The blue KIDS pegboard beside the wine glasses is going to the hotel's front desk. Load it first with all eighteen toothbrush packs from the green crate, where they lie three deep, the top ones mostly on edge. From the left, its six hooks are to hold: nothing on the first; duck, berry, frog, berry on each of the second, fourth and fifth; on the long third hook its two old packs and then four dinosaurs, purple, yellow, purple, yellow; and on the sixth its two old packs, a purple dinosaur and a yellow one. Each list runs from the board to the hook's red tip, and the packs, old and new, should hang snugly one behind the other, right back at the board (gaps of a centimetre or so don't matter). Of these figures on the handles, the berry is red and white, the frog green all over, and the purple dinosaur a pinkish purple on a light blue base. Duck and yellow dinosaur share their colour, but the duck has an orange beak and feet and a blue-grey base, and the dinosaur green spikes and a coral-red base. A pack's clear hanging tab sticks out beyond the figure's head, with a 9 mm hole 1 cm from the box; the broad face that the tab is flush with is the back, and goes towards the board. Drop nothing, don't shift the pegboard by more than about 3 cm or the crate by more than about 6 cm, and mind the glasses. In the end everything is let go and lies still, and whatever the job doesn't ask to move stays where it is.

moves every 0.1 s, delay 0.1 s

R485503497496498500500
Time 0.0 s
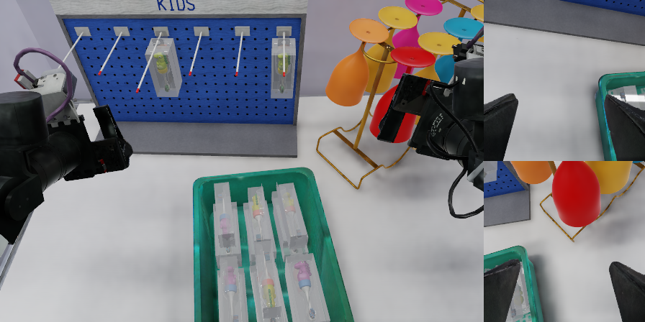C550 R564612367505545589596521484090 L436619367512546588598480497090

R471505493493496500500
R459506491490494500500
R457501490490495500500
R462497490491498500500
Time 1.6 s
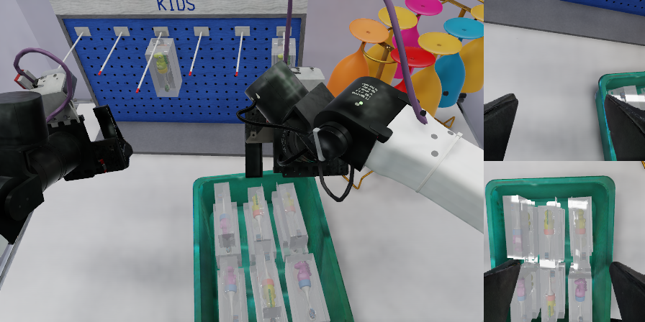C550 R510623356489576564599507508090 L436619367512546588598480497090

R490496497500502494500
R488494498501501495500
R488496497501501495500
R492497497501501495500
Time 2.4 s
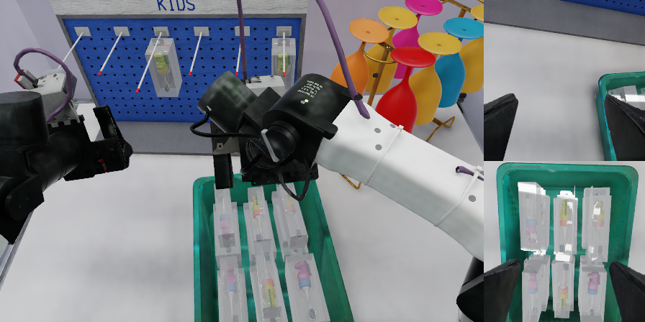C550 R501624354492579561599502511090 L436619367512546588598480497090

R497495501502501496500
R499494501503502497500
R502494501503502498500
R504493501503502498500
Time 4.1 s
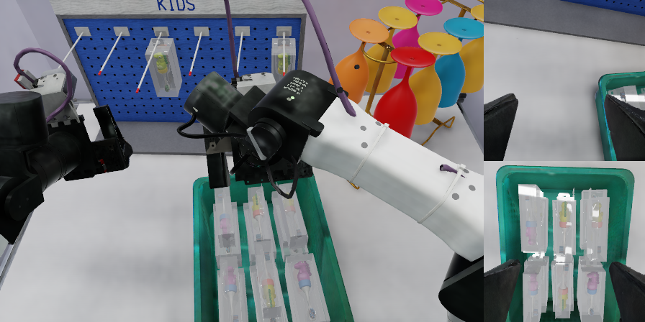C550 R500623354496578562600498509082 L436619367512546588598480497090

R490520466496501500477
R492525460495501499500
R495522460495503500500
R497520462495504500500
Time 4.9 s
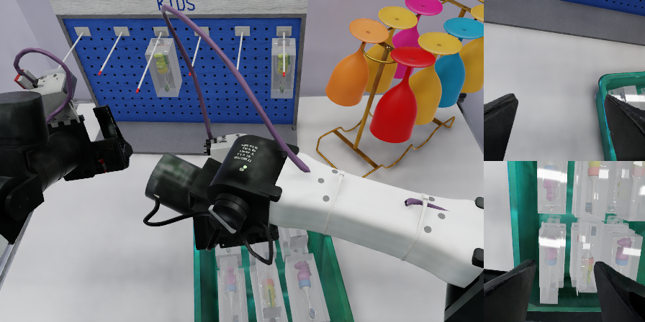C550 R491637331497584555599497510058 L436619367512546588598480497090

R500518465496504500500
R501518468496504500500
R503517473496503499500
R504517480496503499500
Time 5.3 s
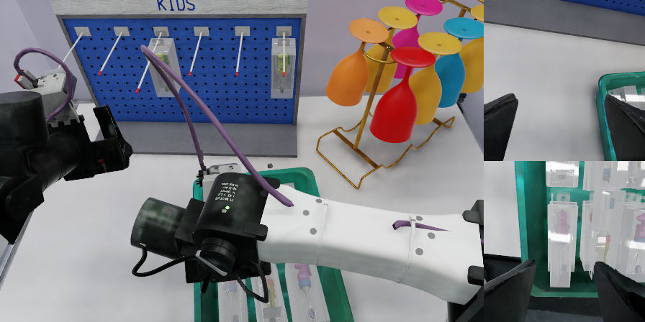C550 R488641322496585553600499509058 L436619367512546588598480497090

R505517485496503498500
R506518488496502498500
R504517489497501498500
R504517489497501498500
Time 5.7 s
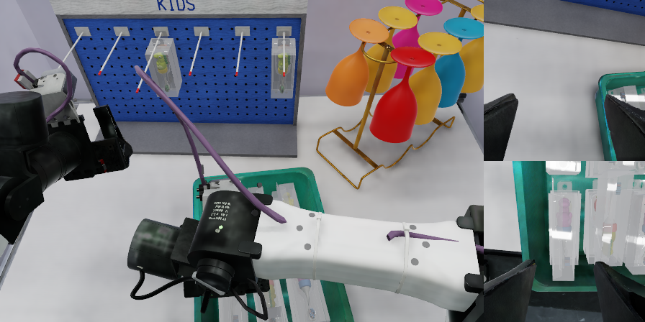C550 R488644318498585552600498507058 L436619367512546588598480497090

R502515490497501499500
R501515490497501499500
R501516491497500499500
R502514492497500499500
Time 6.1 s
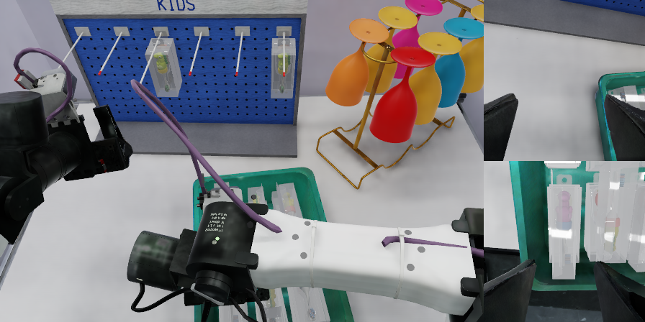C550 R487646316498586552600499506058 L436619367512546588598480497090

R502513494497500498500
R503510495497500499500
R503509496497500499500
R503509496497500498500
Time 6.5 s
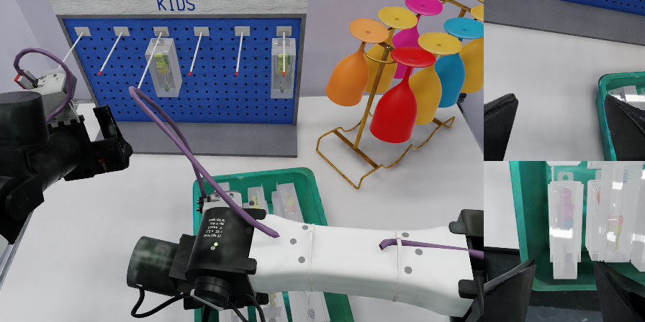C550 R487647316498586551600499506058 L436619367512546588598480497090

R504509495497500498500
R503508496497500498500
R503507496
R501503498
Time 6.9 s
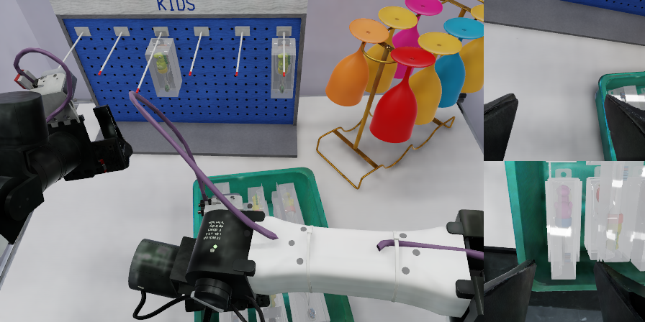C550 R488649315499587550600498506058 L436619367512546588598480497090

hold
hold
hold
hold
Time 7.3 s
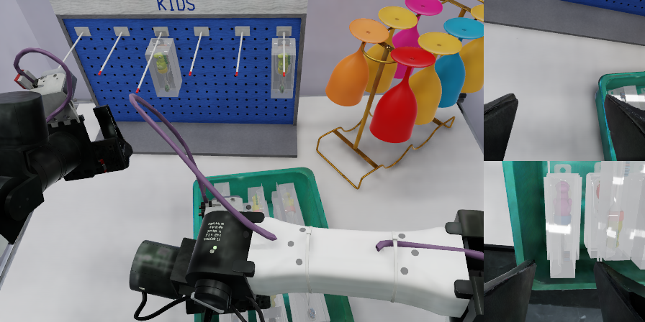C550 R488650314499587549600498506058 L436619367512546588598480497090

R498507494500500501500
R497515488
R498521486
R497521487
R496512494501500503500
R496510499501501504500
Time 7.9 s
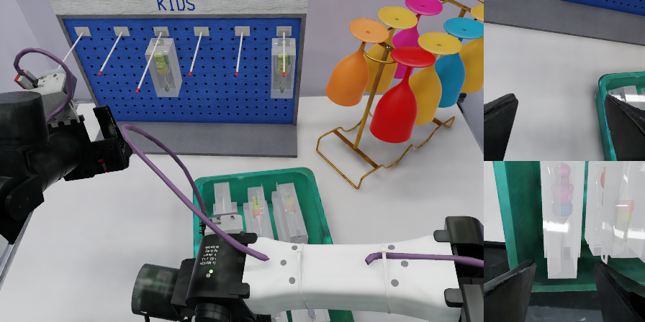C550 R488656311500588548600496507058 L436619367512546588598480497090

R496509500501500503500
R497509500
R497504500
R498504500
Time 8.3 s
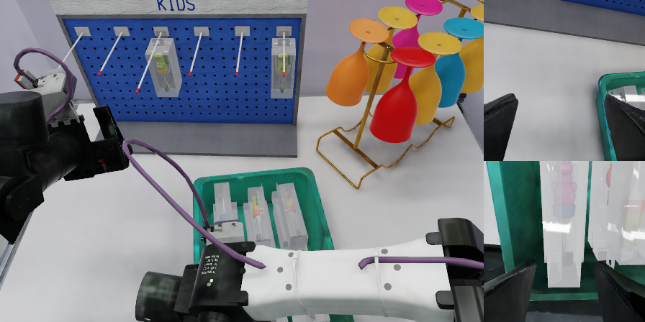C550 R488660311499587548600498506058 L436619367512546588598480497090

R500505500
R501506500
R501506500501500500500
R500503500
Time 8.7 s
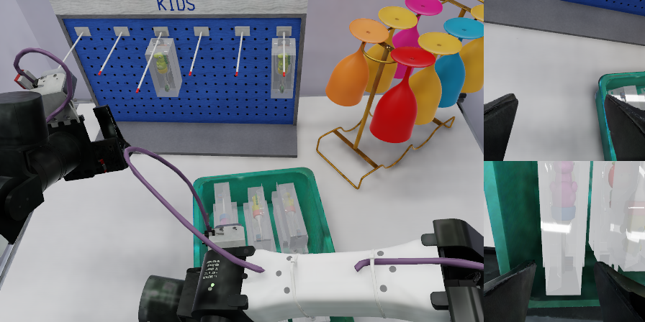C550 R488662311499588548600497506058 L436619367512546588598480497090

hold
hold
hold
hold
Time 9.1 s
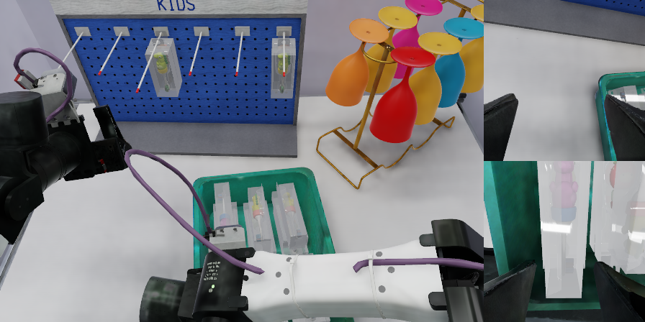C550 R488663310499587548600498506058 L436619367512546588598480497090

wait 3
R500499501
R500499501
R500499501501500500460 L500500500500500500492
R500498502501500500460 L500500500500500500492
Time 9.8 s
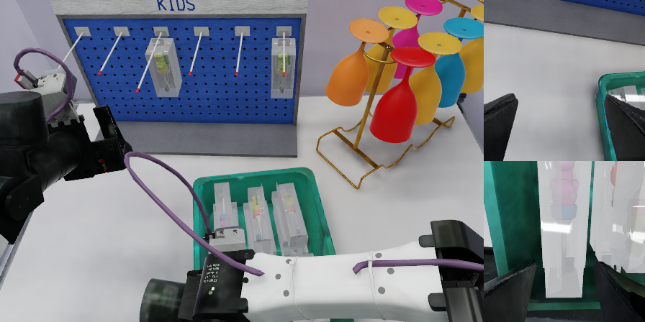C550 R488663310499587548600498506048 L436619367512546588598480497089

R500498502501500500468 L500500500500500500494
R500498502501500500487
R500498502501500500488
R500498502501500500488
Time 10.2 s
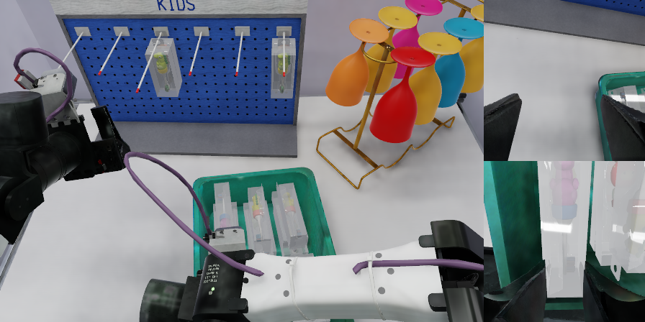C550 R488663310499587549600498506029 L436619367512546588598480497083

hold
hold
R503489500500500499490
R506479499499500498490
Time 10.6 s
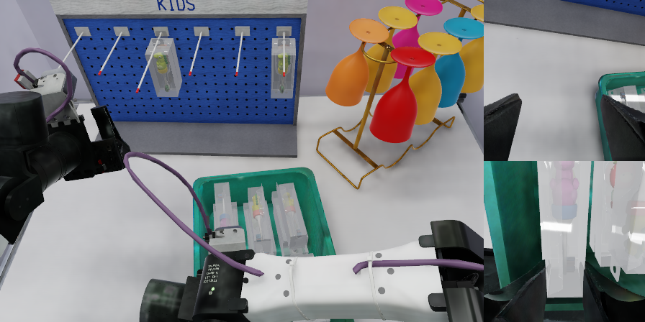C550 R488663310499587549600498506029 L436619367512546588598480497083

R505466499500499498490
R504456499500498498490
R502452505502495497490
R502453510503491495490
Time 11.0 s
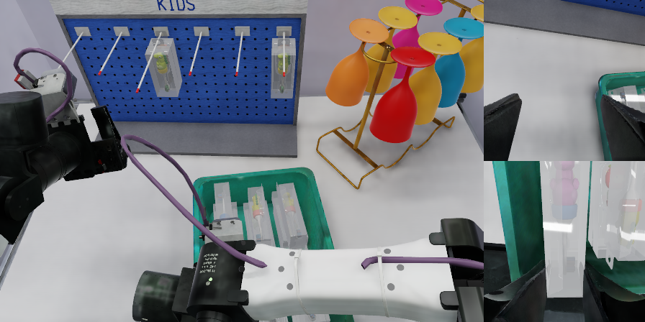C550 R487654311498587550600498507029 L436619367512546588598480497083

R504461520505486491490
R505469527506483487490
R507478534508480483490
R507483538509478481490
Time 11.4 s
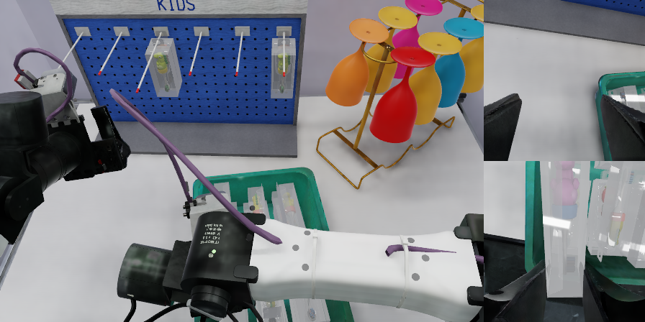C550 R486642316495584554598493520029 L436619367512546588598480497083

R506484538510477480490
R504482537510476480490
R502482537511476481490
R501483537511476481490
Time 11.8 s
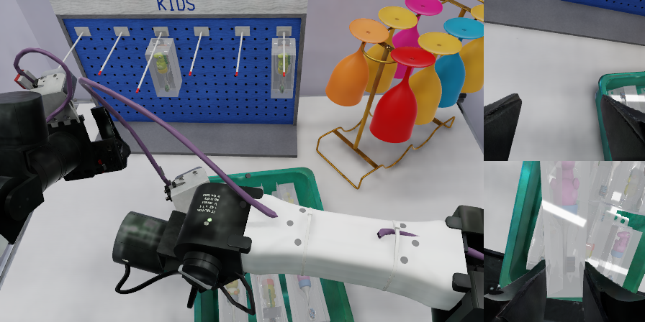C550 R487637325497580560589475538029 L436619367512546588598480497083

R500486537511476481490 L502502499495496496500
R494486537512476482490 L505504499489492493500
R490488537513477484490 L507504498485488490500
R488489536513477484490 L509499498484485488500
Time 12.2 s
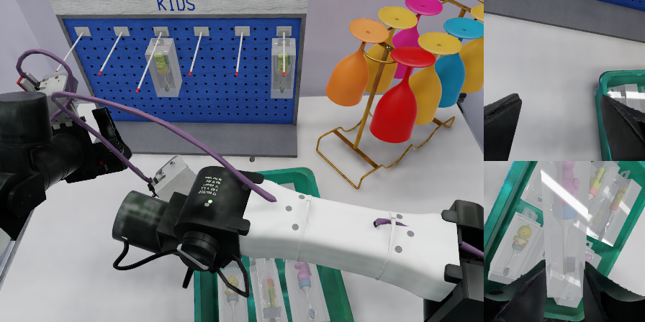C550 R489634335497574567570454555029 L437622367509555583597475506083

R486491535514477485490 L509496496484484487500
R486493534514478485490 L508497494483483486500
R486498532515479484490 L507500493482483486500
R486499530515479484490 L508501492482483486500
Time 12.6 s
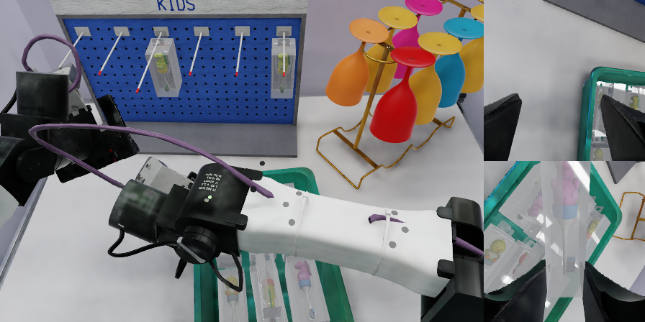C550 R487633341494569573552440561029 L439622367505566575592468522083

R484499529516480485490 L509502491482483487500
R484497528517480487490 L510501491482483487500
R482495527519481488490 L510501491481483487500
R482493526520482490490 L510501491481483487500
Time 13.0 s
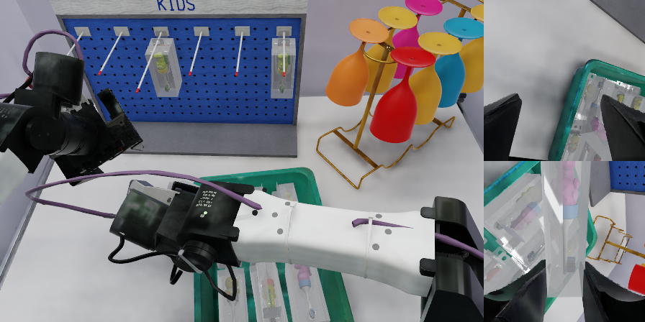C550 R484639348491561579522424561029 L441624367502580560582464545083

R480487524521483491490 L510501490481483486500
R479483522522483493490 L511502489480484486500
R477481520523485493490 L512502488480484485500
R476482517524486493490 L513501488480484485500
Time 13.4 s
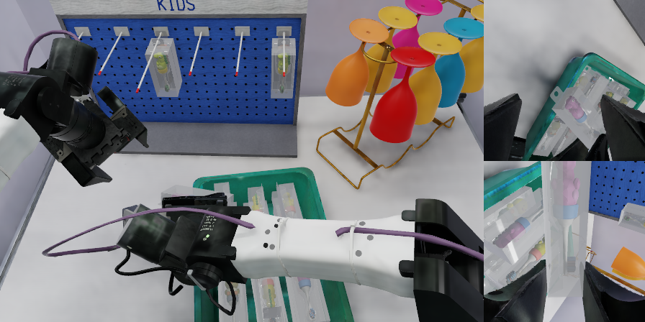C550 R481642352487551585501414552029 L444626366502588548571465561083

R474481514525487493490 L512501488480484485500
R474484513526489493490 L511500488480484485500
R473487509526491491490 L510500488480483485500
R471490507526493490490 L511500488479483485500
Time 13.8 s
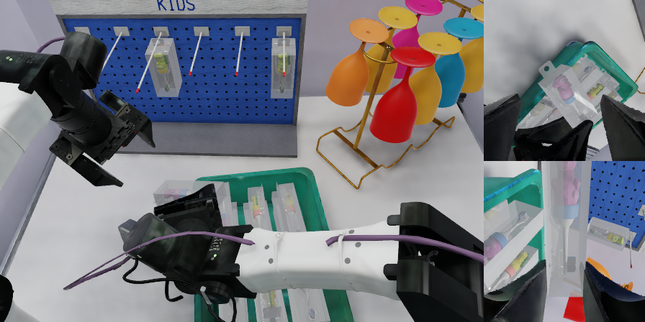C550 R477640356482534592485406532029 L447627365507594532558470576083

R471494505525496489490 L511500488479484485500
R474494504522499489490 L511500488481485486500
R480491503519500492490 L509499489484488488500
R484488502515501495490 L508499489488491491500
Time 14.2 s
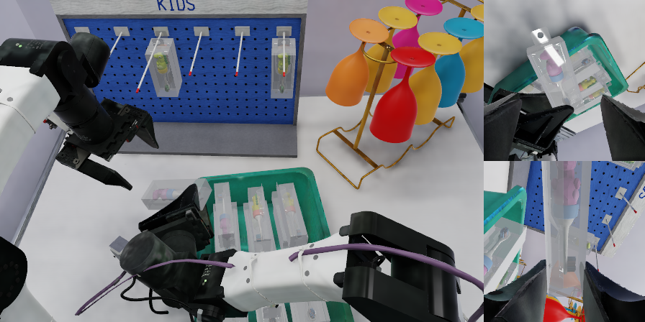C550 R470642358483518597466406511029 L449630364514598516543479588083

R486486501513501498490 L507499492491493493500
R487487500511502498490 L506501493493495494500
R485489500510501498490 L506503494493495495500
R484489500509501499490 L505506494493496495500
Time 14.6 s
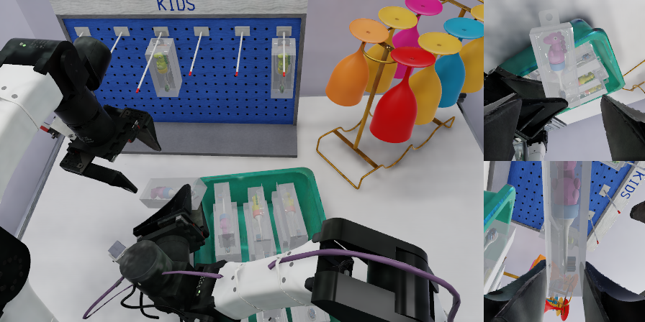C550 R469642358487511599459409504029 L451630364517598514539480590083

R485488500508500501490 L504507494493496496500
R488487500506499503490 L503507493493497496500
R490488500504499505490 L502505495494498497500
R491488500503498506490 L502503495495498497500
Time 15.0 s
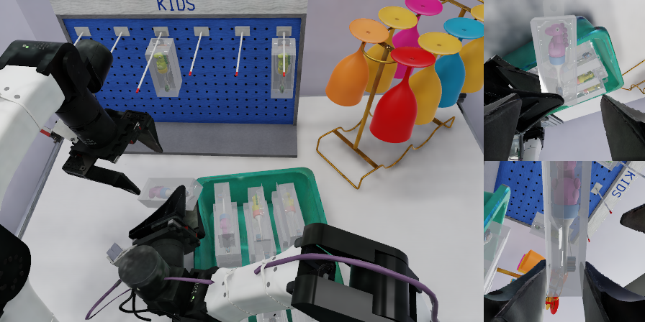C550 R467641358489506599455410501029 L451631363519598512536482591083

R491490500502498506490 L501503496496498498500
R490492500502497505490 L501502495496499498500
R491494500501497505490 L501502495496499498500
R493497500501497503490 L501502495497499499500
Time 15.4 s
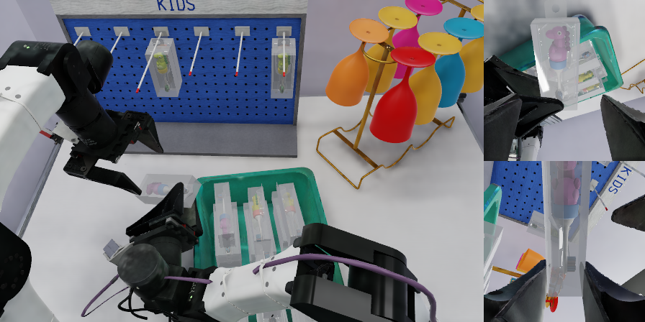C550 R466639358489504599459409499029 L451631363520597511535483592083

R495499500500497502490 L500502495497500499500
R496501500 L500501496
R497501500 L500500497
R498501500
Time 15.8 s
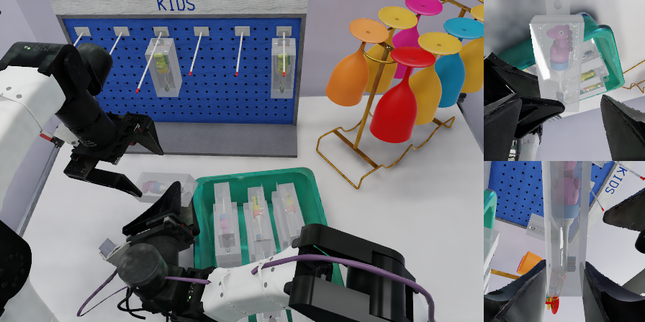C550 R465639358487503599460408498029 L452632362521598508534485593083

hold
hold
hold
hold
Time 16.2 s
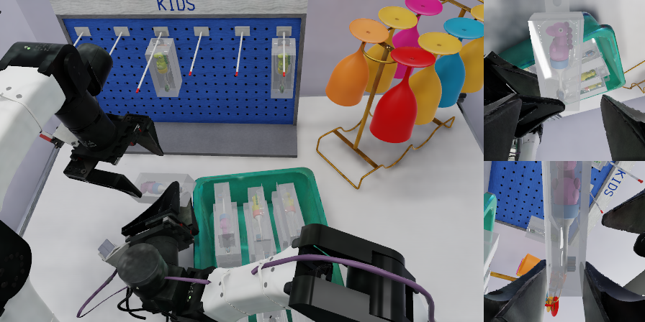C550 R465639358486503599461408498029 L452632362521598507534486593083

hold
L499505501
L497510501500500498500
L496515502
L496516505501500497500
L499514507504500497500
L502513508505501497500
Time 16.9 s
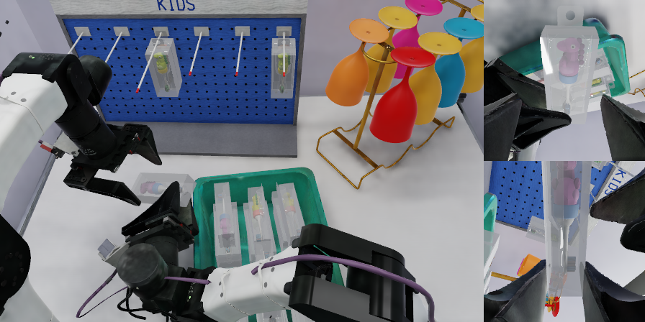C550 R465639358486503599461408498029 L450638361522598503532490594083

L504513508505501498500
L504508509506501498500
L504505509507501499500
L504502507506501499500
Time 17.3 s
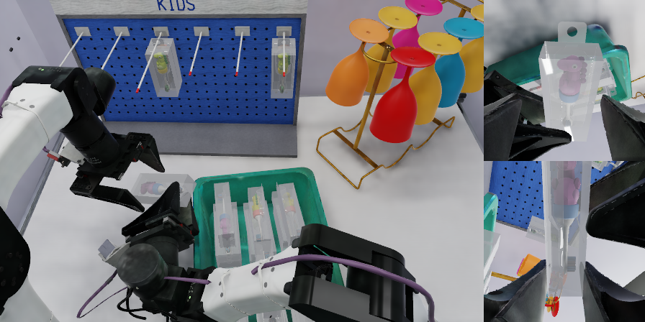C550 R465639358486504599460408498029 L450643362523597502532490594083

L504501507506501499500
L505501506506501499500
L506503505506501499500
L506504505505501499500
